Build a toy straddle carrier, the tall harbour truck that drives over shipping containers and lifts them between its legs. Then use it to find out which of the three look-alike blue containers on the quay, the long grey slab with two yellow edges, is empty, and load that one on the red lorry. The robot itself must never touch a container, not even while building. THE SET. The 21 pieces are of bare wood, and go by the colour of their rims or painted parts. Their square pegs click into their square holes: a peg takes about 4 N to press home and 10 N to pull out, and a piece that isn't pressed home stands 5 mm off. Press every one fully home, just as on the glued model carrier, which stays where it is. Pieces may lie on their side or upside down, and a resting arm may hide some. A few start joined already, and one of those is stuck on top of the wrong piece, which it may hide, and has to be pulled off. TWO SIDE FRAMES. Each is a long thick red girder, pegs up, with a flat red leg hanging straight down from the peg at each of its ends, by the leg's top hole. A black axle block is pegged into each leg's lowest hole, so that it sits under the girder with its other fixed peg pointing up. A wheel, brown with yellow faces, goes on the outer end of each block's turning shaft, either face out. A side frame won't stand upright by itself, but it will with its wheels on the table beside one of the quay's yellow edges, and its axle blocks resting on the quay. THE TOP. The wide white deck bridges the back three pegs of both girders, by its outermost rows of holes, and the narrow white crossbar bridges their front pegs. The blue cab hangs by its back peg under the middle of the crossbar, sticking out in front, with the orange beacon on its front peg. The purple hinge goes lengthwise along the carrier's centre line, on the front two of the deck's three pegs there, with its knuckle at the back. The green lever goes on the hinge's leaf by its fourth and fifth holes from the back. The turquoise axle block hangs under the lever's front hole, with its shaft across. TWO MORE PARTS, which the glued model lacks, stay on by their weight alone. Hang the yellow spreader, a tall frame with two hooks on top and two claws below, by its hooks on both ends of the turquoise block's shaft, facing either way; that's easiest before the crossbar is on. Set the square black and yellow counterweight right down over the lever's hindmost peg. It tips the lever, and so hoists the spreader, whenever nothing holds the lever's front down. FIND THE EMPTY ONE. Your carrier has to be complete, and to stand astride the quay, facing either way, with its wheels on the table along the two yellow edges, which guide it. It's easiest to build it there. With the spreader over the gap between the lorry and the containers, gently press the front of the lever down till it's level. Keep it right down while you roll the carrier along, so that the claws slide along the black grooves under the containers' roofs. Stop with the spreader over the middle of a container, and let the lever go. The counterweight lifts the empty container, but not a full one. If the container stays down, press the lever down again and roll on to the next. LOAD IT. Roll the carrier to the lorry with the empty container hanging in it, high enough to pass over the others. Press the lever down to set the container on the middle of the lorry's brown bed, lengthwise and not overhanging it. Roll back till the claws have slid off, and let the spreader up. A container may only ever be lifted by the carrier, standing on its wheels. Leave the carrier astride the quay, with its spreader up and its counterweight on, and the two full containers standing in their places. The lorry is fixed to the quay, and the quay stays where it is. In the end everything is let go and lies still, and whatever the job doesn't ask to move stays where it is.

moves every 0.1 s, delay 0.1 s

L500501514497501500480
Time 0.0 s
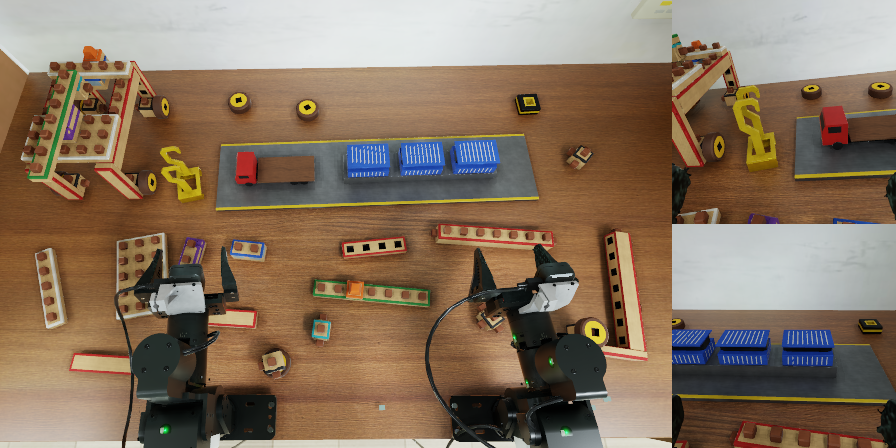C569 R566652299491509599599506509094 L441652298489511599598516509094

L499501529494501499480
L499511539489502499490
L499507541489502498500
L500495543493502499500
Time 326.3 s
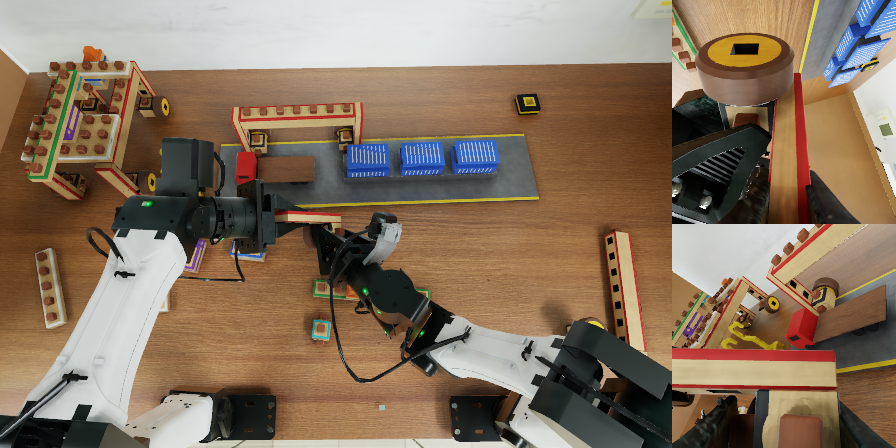C569 R493656309442518580560576527042 L486645310580556523494469595015

R526460534510520508490 L511517469480504496490
R526460534510520508490 L512517469480504496490
R517472524507514505490 L508511480487503497490
R509485514504507503490 L504505492494501498490
R504492508502503501490 L502502497497501499490
R500500502500500500490 L499499503501500500490
R500499502 L500499502
R500498503
R500498503
R500498503
R500498502
R500498502
R500498502
R500499502
R500499502
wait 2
L500500500500500500508
hold
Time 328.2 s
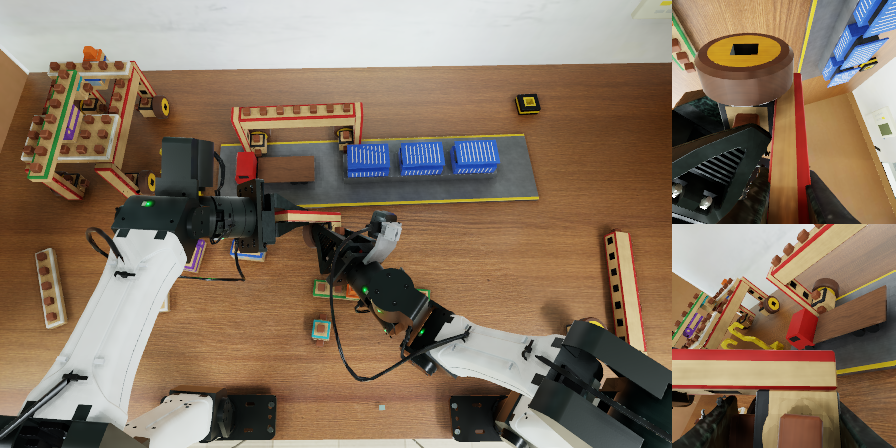C569 R493656310442518580560576527042 L486645310580556523494468595015

L500500500500500500523
L500500499499500500523
R499501497 L499501501500500500512
R498503494 L497501503
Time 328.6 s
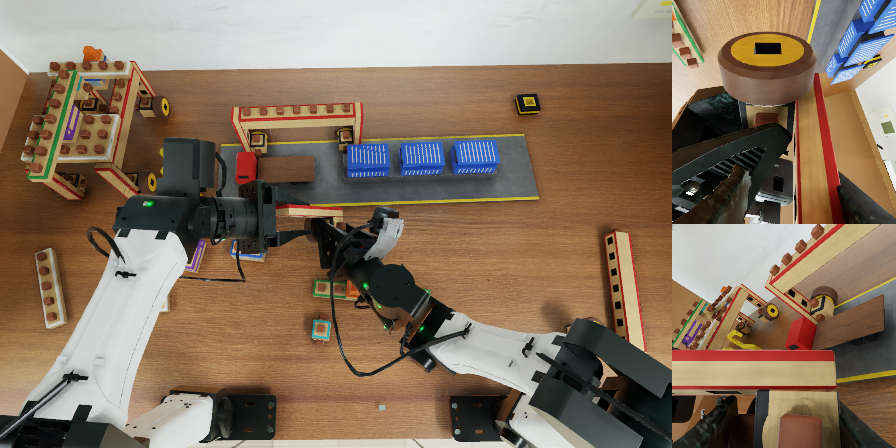C569 R494655312444517581560576526042 L487645309580555522495469595037

R498503494 L498501503
R498503495 L498501503
R498503495 L487490502502499501500
R498503495 L476480501503499502500
R499503496 L472477501504500502500
R504503500 L472476504507501501500
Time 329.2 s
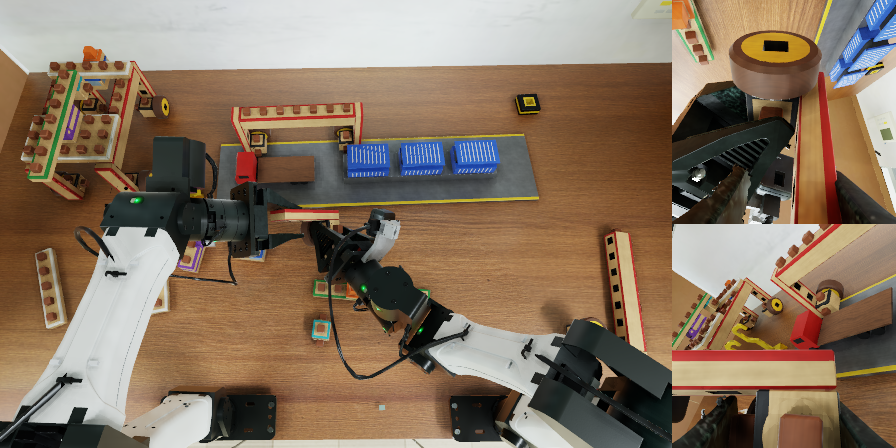C569 R493655310442517580559576527042 L483643307580557520493475597038

R503503500 L476479504508502500500
R502503499 L479481505508502500500
R502503499 L487486504509502500500
R501503498 L493490503509502501500
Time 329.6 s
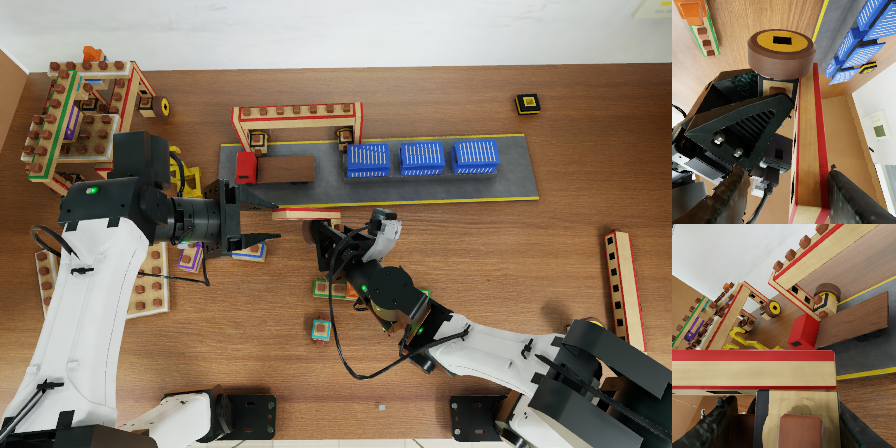C569 R493656311443517580560576527042 L475638305580556521492475596038

R500502498 L496493503507502501500
R499501498 L497493503506501501500
R498500498 L497493504506501500500
R498500498 L497493504505501500500
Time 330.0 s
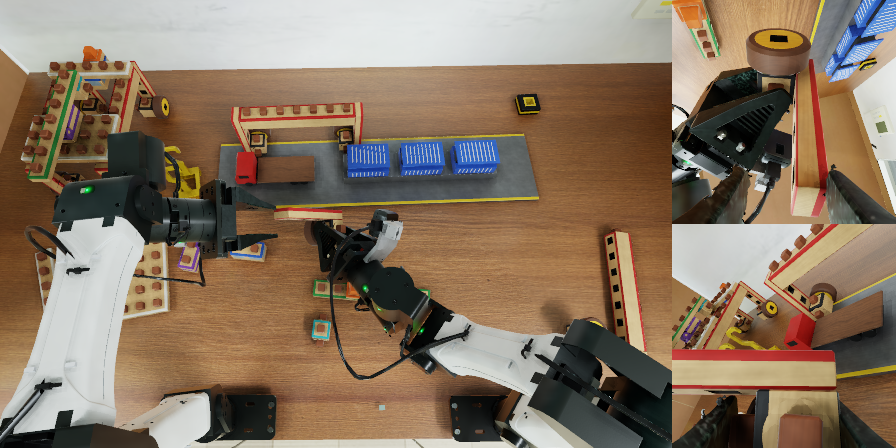C569 R494656311443517581560575526042 L475638305580556521494473596038

R498500499 L497493504505500500500
R498500499 L497493504505500501500
L498494504504500501500
L498494504504500501500
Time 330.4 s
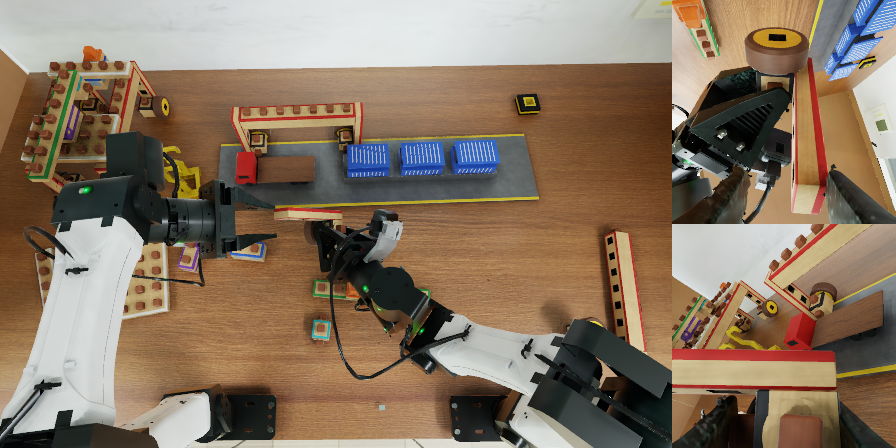C569 R494656311443517581560575526042 L475637305580556521494472596038

R498500498 L498495503503500501500
R498500498 L499496502
R498500498 L500498501
R498500498
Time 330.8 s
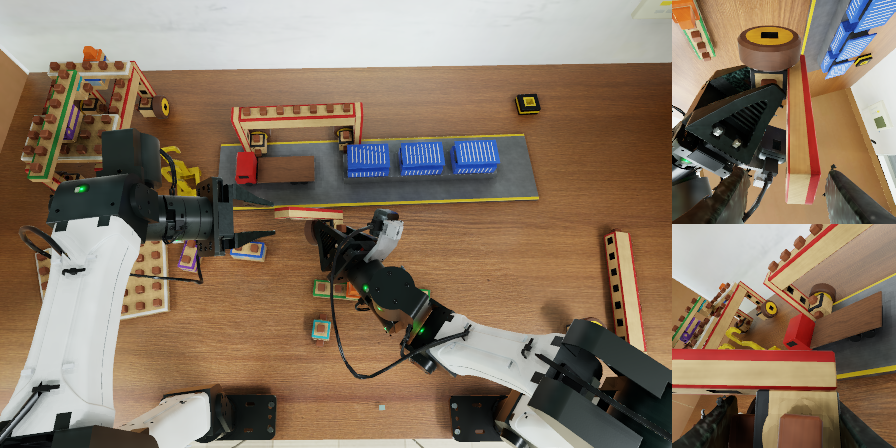C569 R494656311444517581560575526042 L475636306580556523494470595038

R498500498
R498500498
R498500498
R510495492497498497490
R523490486494497494490 L500500500
R528471485495495494490
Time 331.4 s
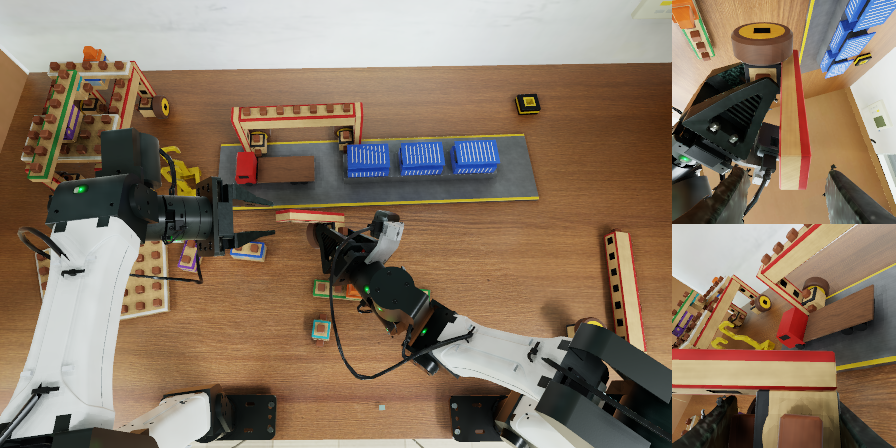C569 R496658309444523579564573524042 L475636306580556523494469595038

R524452489497494496490
R519452491497491492490
R514448495498488489490
R512447498498485487490
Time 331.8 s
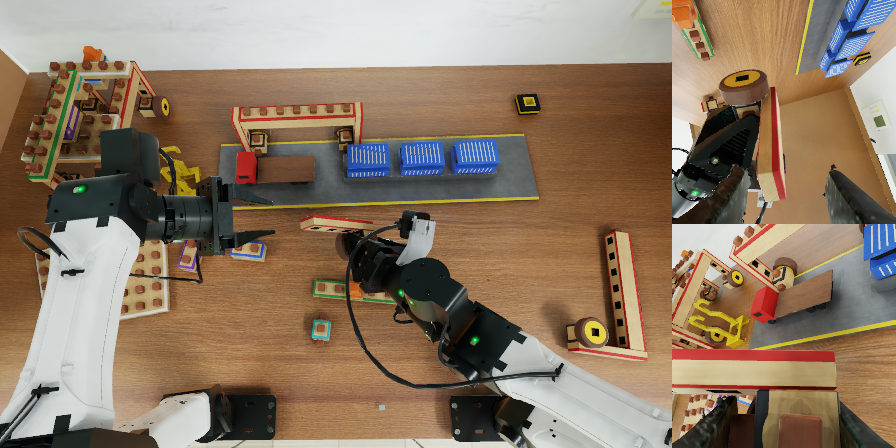C569 R508652304445541573573567517042 L475636306580556523494469595038

R510450499498483485490
R508455502495480484490 L500501497507503501516
R507459503493477483490 L501502494514506502516
R510457505489473485490 L502503492521510504507
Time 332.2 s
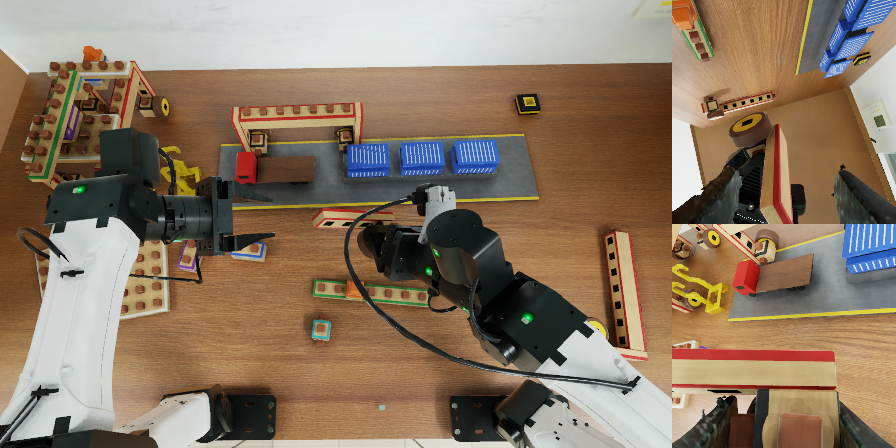C569 R515642303448562559583553518042 L475635306580555524495466594049

R513455503485470488490 L503507490524513505500
R506460505487465493490 L504509491528516506500
R496469507491460498490 L506510490531518507500
R484493506496458499490 L507509489534519508500
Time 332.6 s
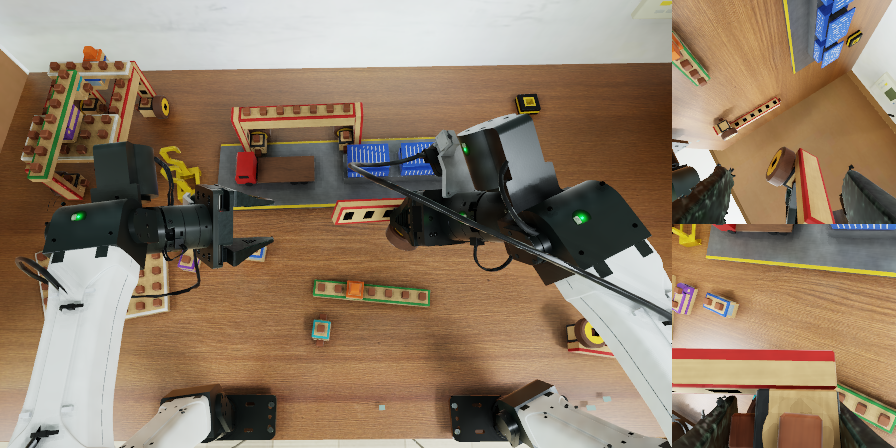C569 R523632304450582527586544524042 L475635304579553530509441581053

R476510506501458499490 L507508489536520509500
R473521504504461498490 L507508489537521510500
R474524504505464497490 L507509489538521511500
R475523502505468497490 L507509489538521511500
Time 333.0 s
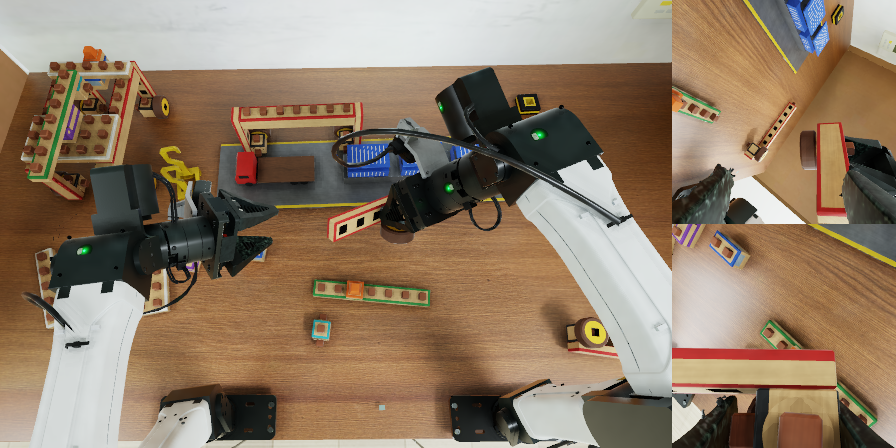C569 R519638307449586504575542551042 L476635302579549537528418549053

R478521502505471497490 L508509488537520511500
R482517501504476497490 L508509489535519511500
R484514502504479498490 L508509489533518511500
R490503501504486499490 L507509489531517511500
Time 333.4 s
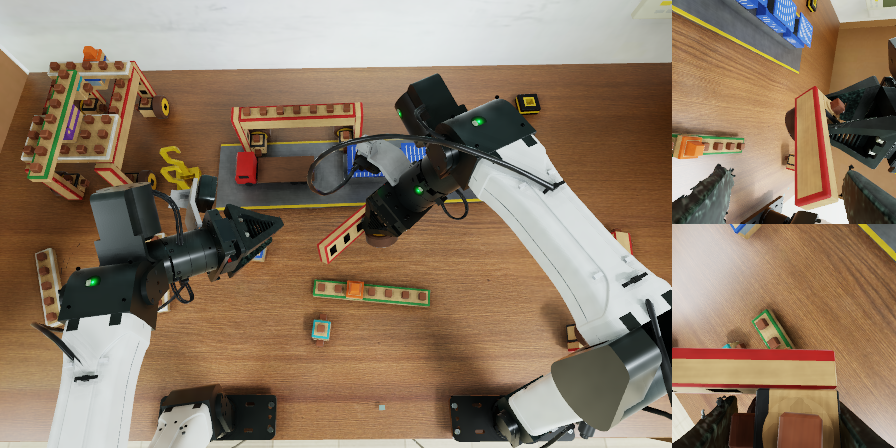C569 R512648308454588492559538571042 L477636300579543543546411503053

R494494499505491501490 L507510489530516511500
R496490499504494501490 L507510490529515510500
R496490498503495501490 L507510490528515510500
R496490498503496502490 L507510490527514510500
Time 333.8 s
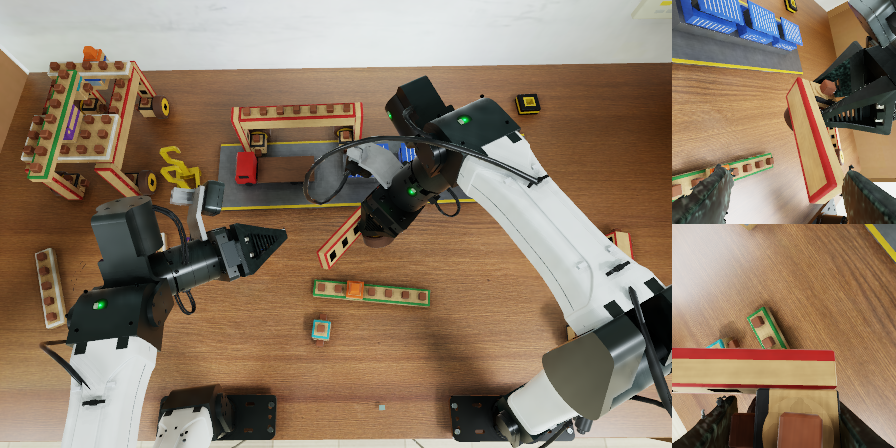C569 R512649308455589491556536575042 L477636298580539546554420474053

R496490498502497502490 L507510490527514510500
R496491498502497501490 L507510490526513510500
R496491498502497501490 L507511491525513510500
R496492499502497501490 L507511491524512510500
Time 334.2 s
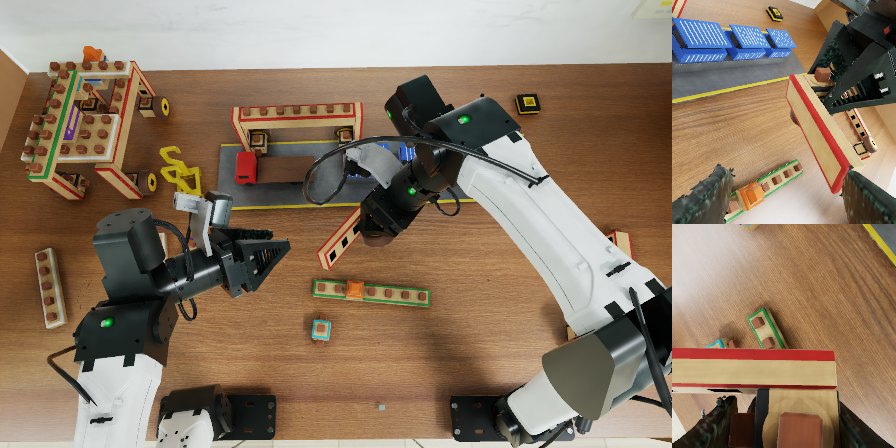C569 R511648308455589491555535576042 L478636297581534548558438447053

R498494499 L507511491524512510500
R499497499 L506511491524511510500
L506511491523511510500
L506512491523510510500
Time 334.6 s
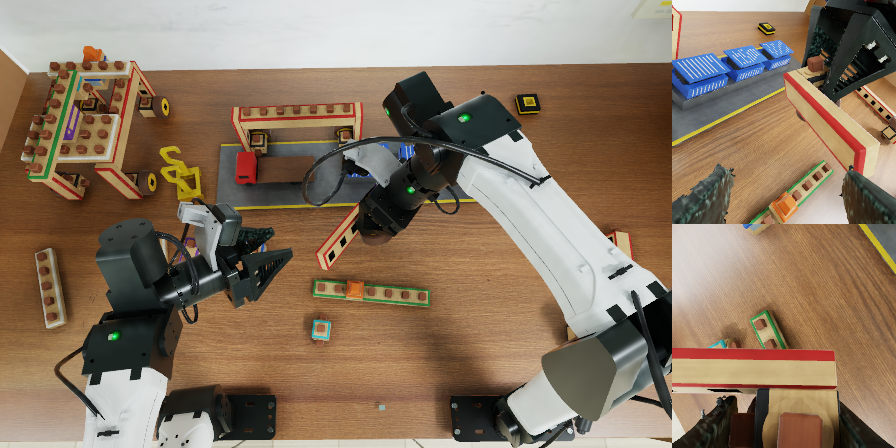C569 R511646308455589492553534577042 L479637296581530550558462428053

L507511491523510510500
L506512491523510510500
L506512491523510510500
L506513491523510511500
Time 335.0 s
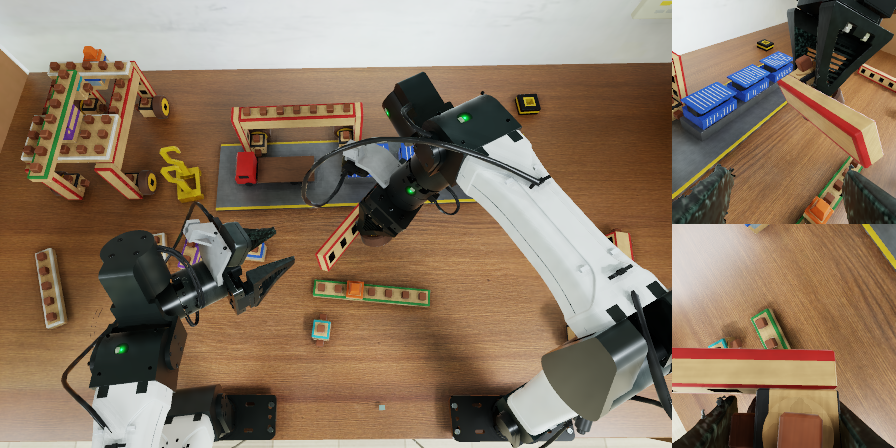C569 R511647308455589491553535577042 L479637294582526552556489418053

L506512491523510511500
L506512491524509511500
L506512491524509511500
L506513491523509511500
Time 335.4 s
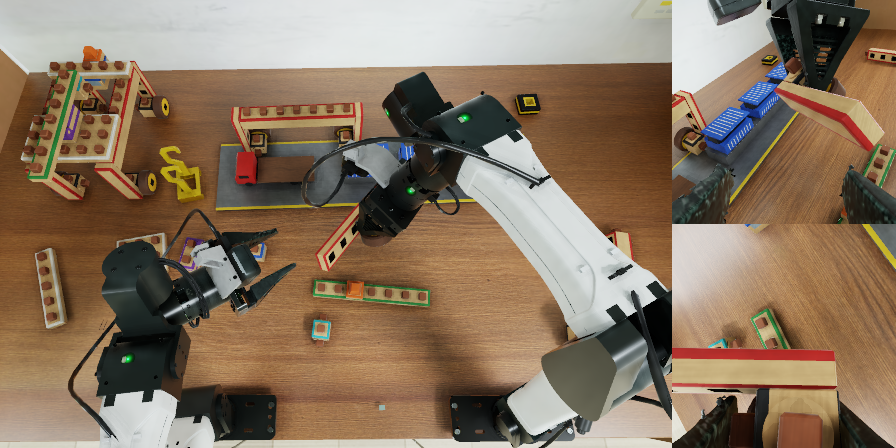C569 R511647308455589491553535577042 L480637293582521553549522415053

L506513492523509511500
L506514491524509511500
L506514491524508512500
L507514491523508512500
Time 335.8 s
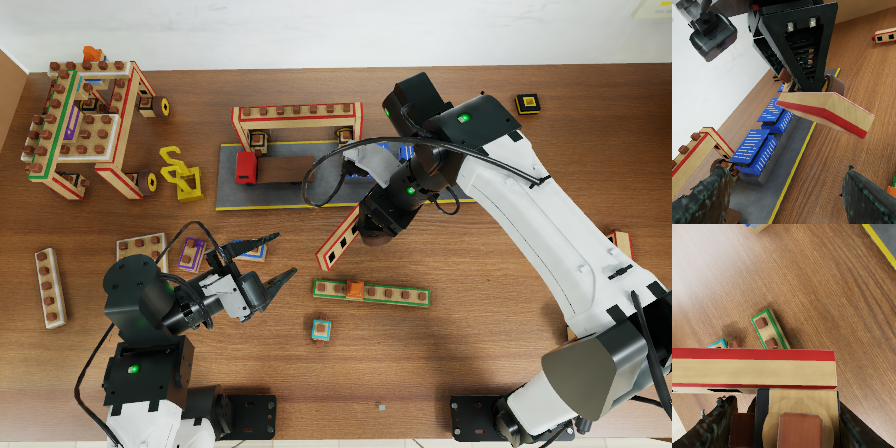C569 R511646308455589491553535577042 L481637292583516553541547422053

L507513492523508512500
L508514493523507511500
L508515494522507511500
L510518497518506510500
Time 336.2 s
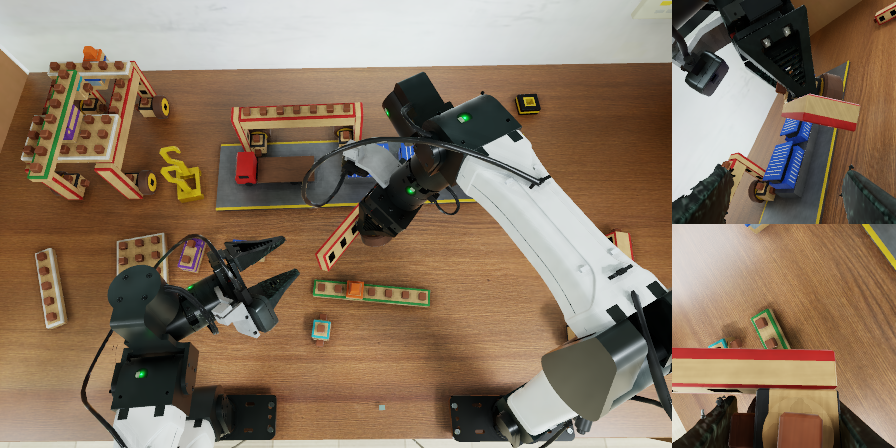C569 R511646308455589491553535577042 L483637290585511552528574439053

L510520501514504509500
L515522506507502506500
L518523511501500504500
L512517511498498502500
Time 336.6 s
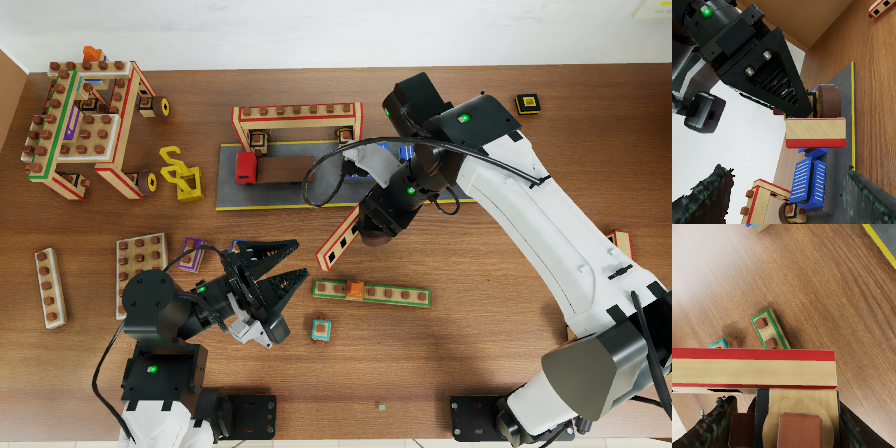C569 R511646308455589491553535577042 L488637291588508547519585451053

L504512509497496502500
L499510506498496501500
L499509504498498501500
L500508502
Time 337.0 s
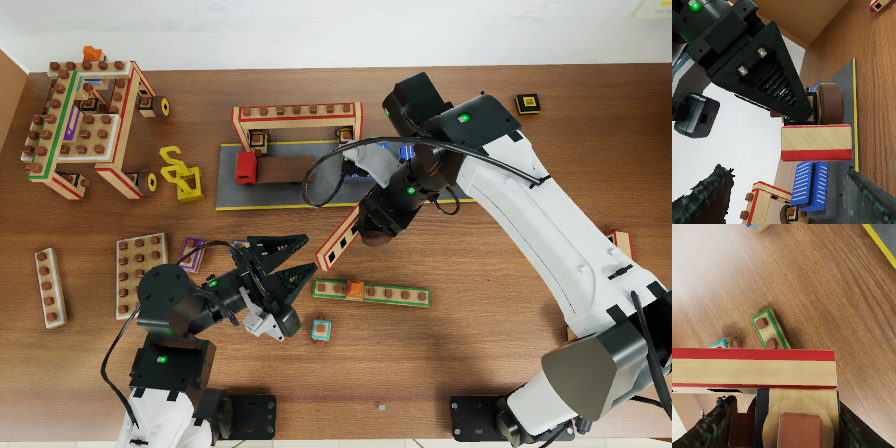C569 R511646308455589491553535577042 L489638293587509549519585451053

L500509502
L500508502
L500509502
L500508501
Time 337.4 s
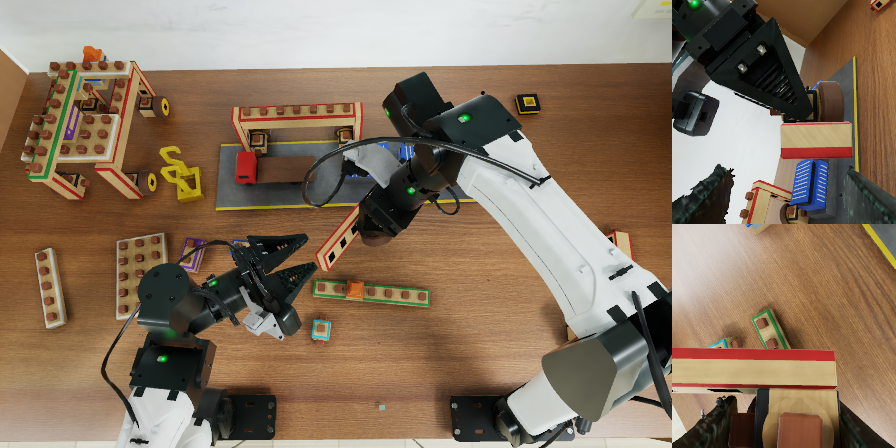C569 R511646308455589491553535577042 L489638293586509550519585451053

L500506500
L500505499
L501505499
L501504499
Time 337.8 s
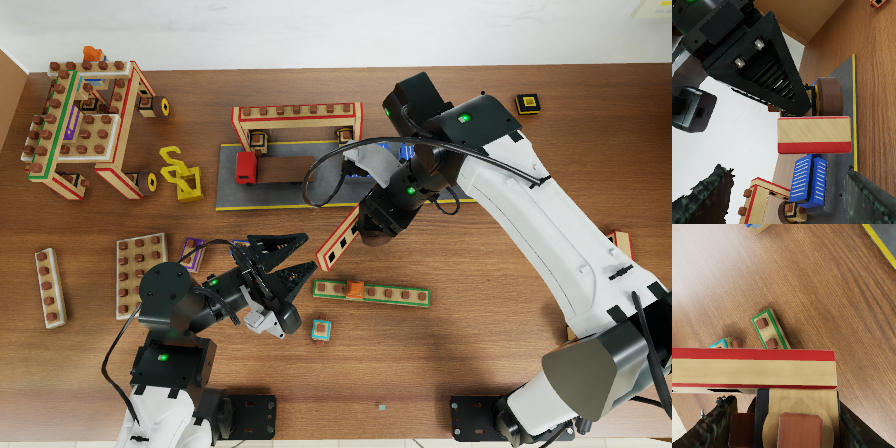C569 R511646308455589491553535577042 L489639293586510550519585450053

L500503499
hold
hold
hold
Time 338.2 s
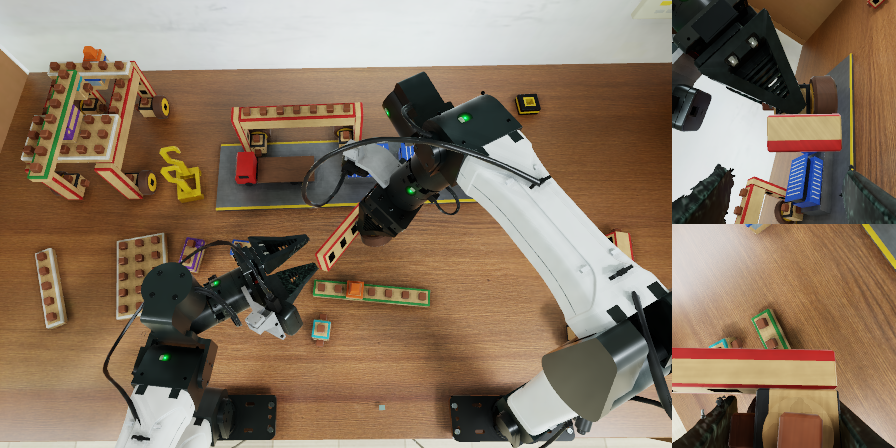C569 R511646308455589491553535577042 L489640293586511550519584450053

hold
L502504500499499499500
L504509499497499498500
L505510499496499497500
L505509499495498496500
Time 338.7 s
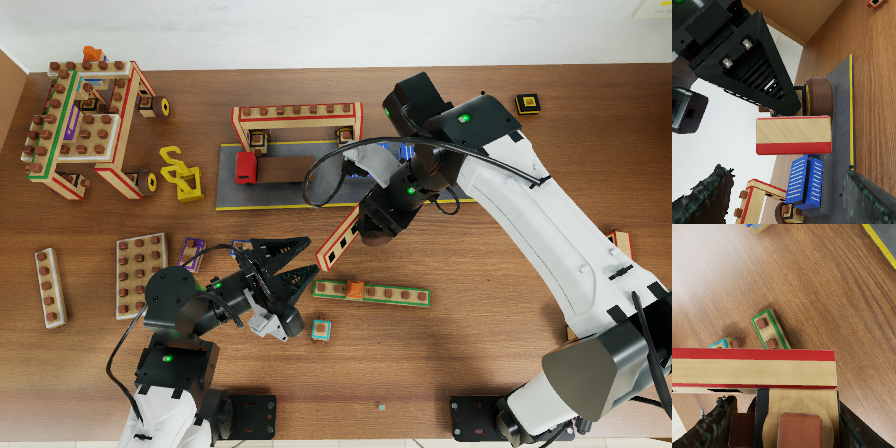C569 R511646308455589491553535577042 L490641293586510550519585451053

L506505502496498497500
L507503504496499497500
L509502507496499498500
L512503508496499499500
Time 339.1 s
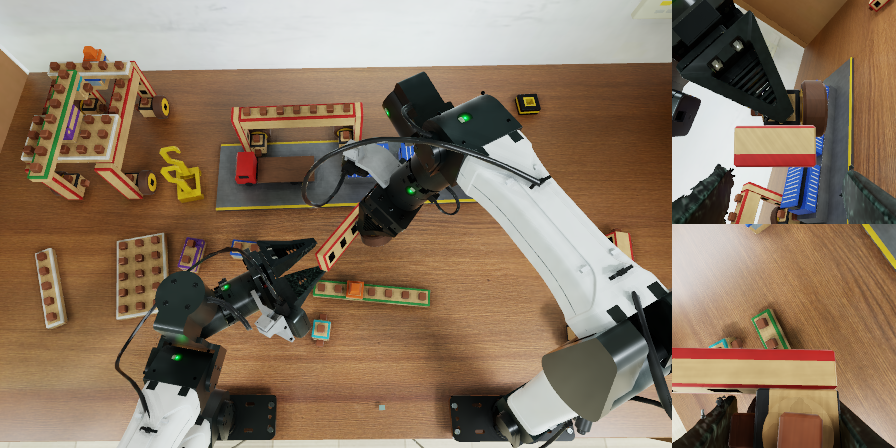C569 R511646308455589491553535577042 L492643293586508550521584450053

L513501509497498499500
L513496511
L511493511499498498500
L511489511500499498500
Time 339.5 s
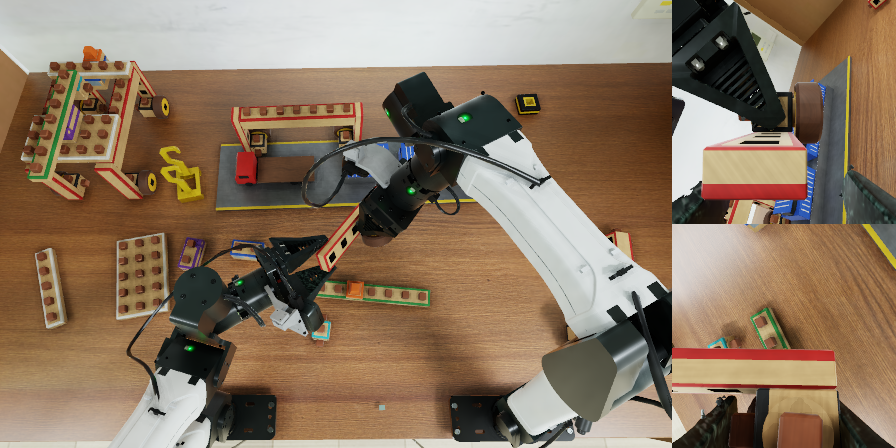C569 R511646308455589491553534577042 L496645295586510551521584449053

L508488508
L505488506
L503490504
L503490503
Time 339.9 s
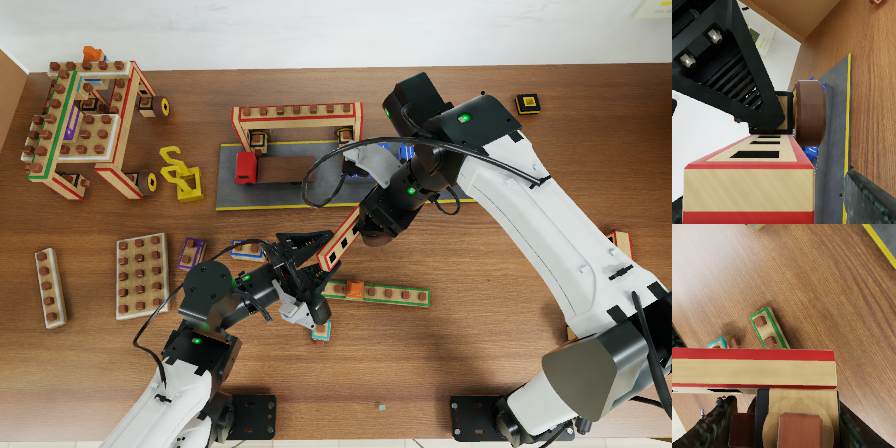C569 R511647308455589491553534577042 L498646297585511551521583448053

L503490502
L503490502
L502490502
L501493502
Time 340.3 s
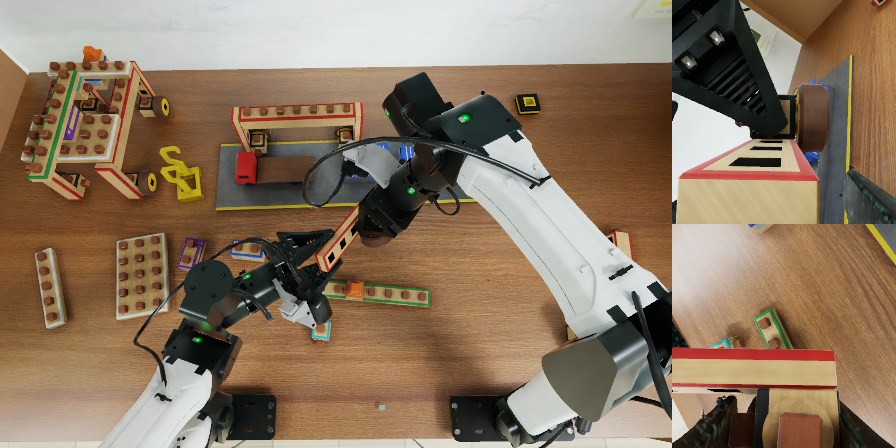C569 R510646307454588491553536577042 L498645297585510551521583448053

R502501502 L500496501
R502501502
R502501502
R502501502
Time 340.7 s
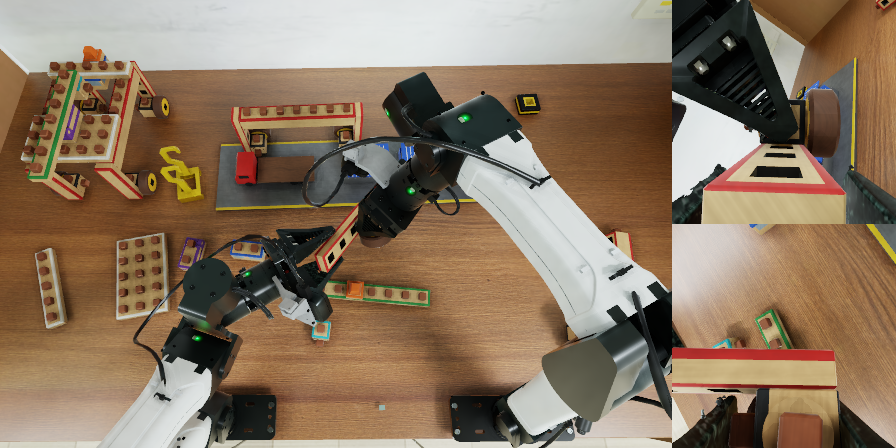C569 R510646307454588491553536577042 L498643298586509551522583448053

R501501502
R501501502
hold
L500499500500500500460
L500499500501500500460
L500501499500500500468
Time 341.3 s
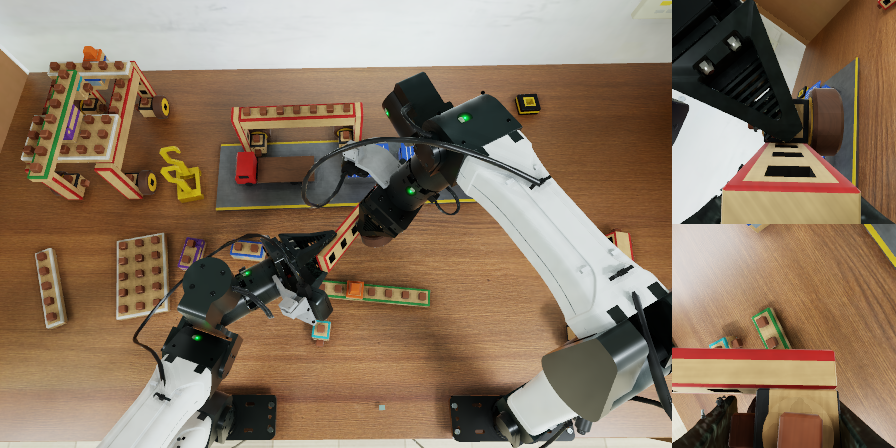C569 R511646308455589491553534578042 L498643298585509551523583448031

L500502498500500500470
L500502498500500500470
L500502498500500500470
L500502498
L500502498
L500502498
L500502498
L500502499
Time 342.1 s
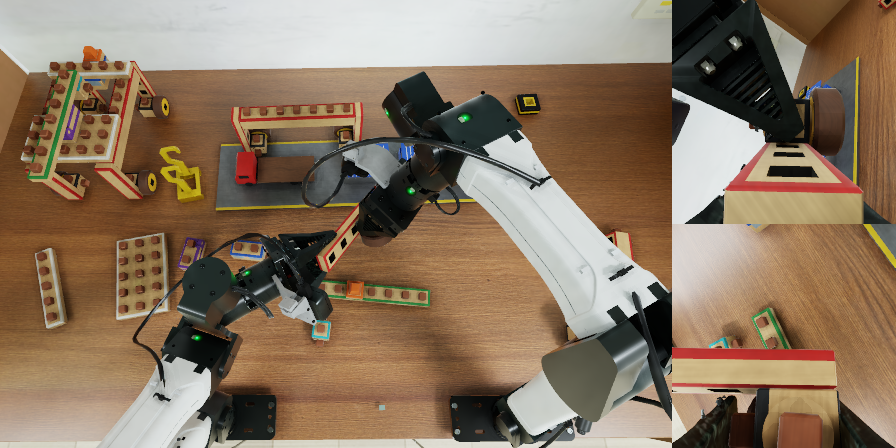C569 R511646308455589491553534578042 L498643298585509552523583449030

L501502499
L501502499
L501502499
L500502499
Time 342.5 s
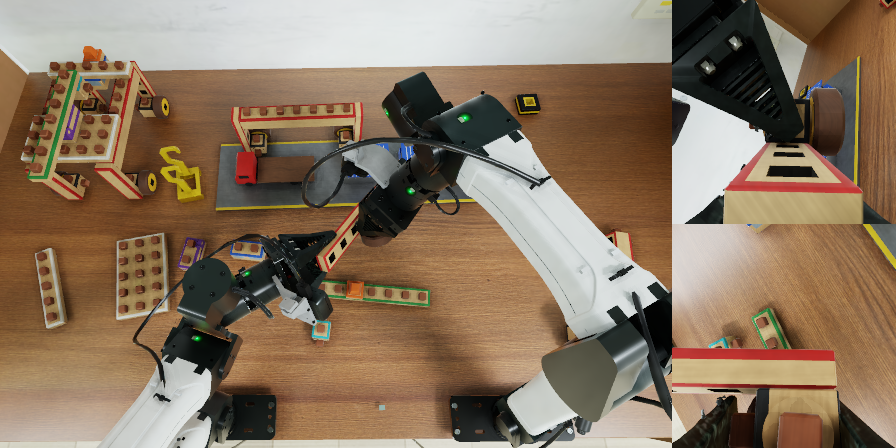C569 R511646308455589491552534578042 L498643298585509552523583449030

L500502499
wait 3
R500500500500500500508
hold
R500500500500500500523
R500500500500500500523
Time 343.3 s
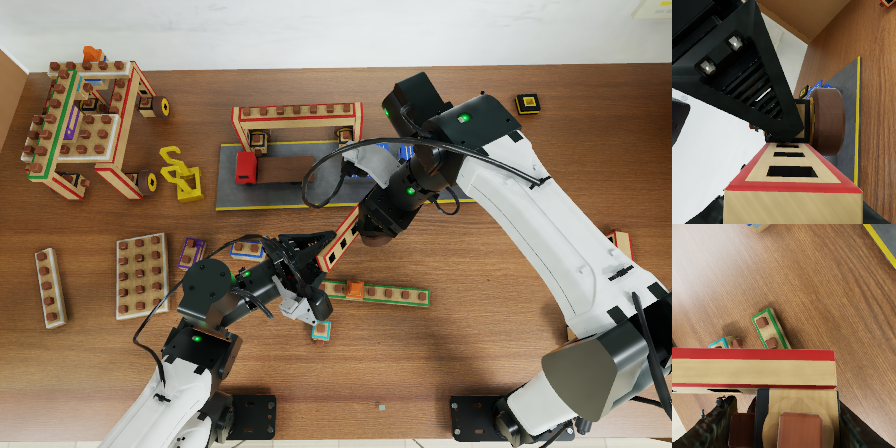C569 R510646308454589492553534578048 L498643298585509552523583449030

R502501498500499499512
R502501498 L500496503
R502501498 L500496503
R503501498 L500496503
R510489500 L500496503
R516477502 L500496503
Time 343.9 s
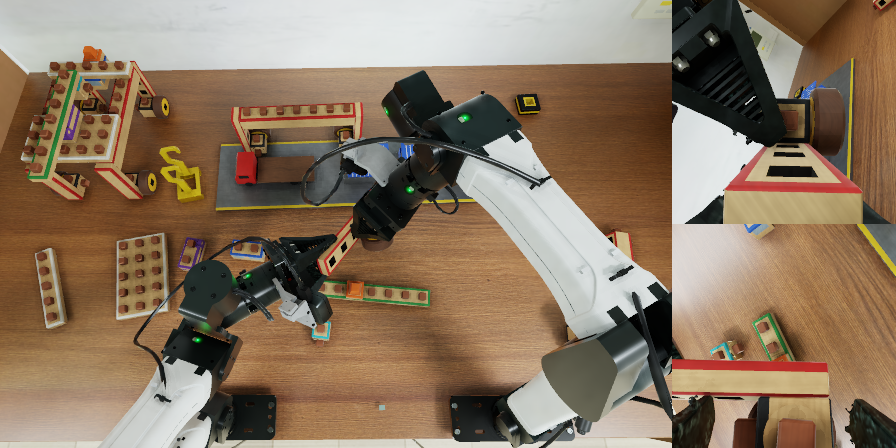C569 R510645308454588492553535577064 L498644297586509551522582448030

R525470504503501500500 L500496503
R532472505505502500500 L500496503
R544489497502505497500 L500496503
R552497492503506496500 L500496502
